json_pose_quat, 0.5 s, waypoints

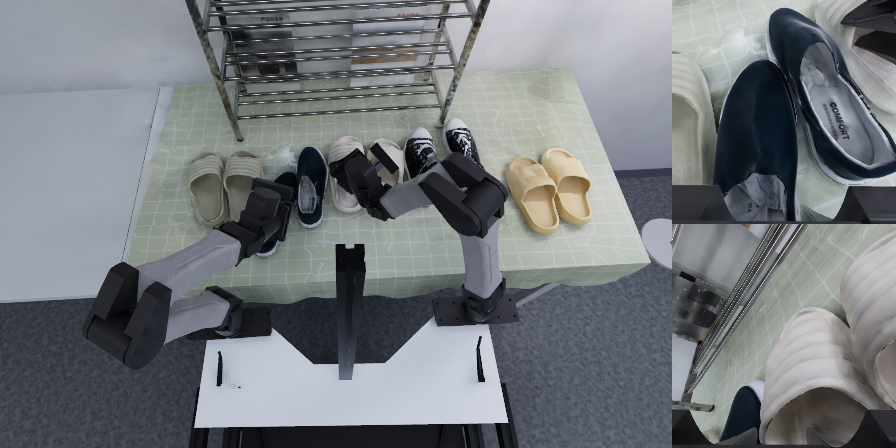R 409 19 42, 90 21 -38, -19 -61 -77, 44. L 243 182 35, 68 -21 -70, -34 -94 -5, 30. Camera -190 43 879, 45 -1 -89, -5 -100 -1
{"right": {"position": [0.409, 0.019, 0.042], "rotation": [0.317, -0.771, 0.309, -0.457], "gripper": 0.044}, "left": {"position": [0.243, 0.182, 0.035], "rotation": [0.044, 0.907, -0.168, 0.383], "gripper": 0.030}}

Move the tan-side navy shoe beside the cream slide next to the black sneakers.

{"right": {"position": [0.418, 0.023, 0.050], "rotation": [0.327, -0.769, 0.300, -0.460], "gripper": 0.000}, "left": {"position": [0.249, 0.176, 0.041], "rotation": [0.056, 0.900, -0.171, 0.398], "gripper": 0.000}}
